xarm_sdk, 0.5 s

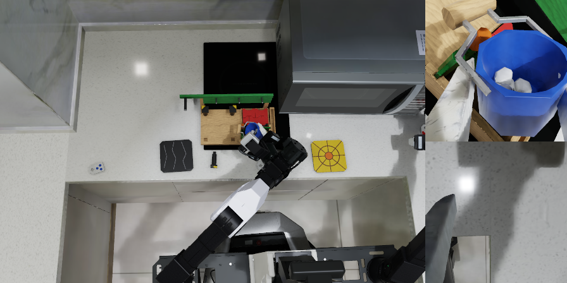R 399 -471 120, 29 -10 -95, -5 -99 9, 76. L 451 72 111, 84 30 -45, 52 -68 52, 50. Camera 59 219 1336, 28 -1 -96, -3 -100 0
right.set_servo_cartesian([399.3, -471.5, 119.8, 174.5, -17.3, -1.0])
right.set_gripper_position(639)
left.set_servo_cartesian([451.0, 72.0, 110.6, 131.2, -46.7, 77.2])
left.set_gripper_position(420)

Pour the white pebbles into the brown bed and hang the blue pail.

right.set_servo_cartesian([451.8, -546.2, 68.9, 179.4, -16.0, -6.0])
right.set_gripper_position(647)
left.set_servo_cartesian([458.6, -5.2, 87.4, 132.4, -31.0, 78.1])
left.set_gripper_position(63)
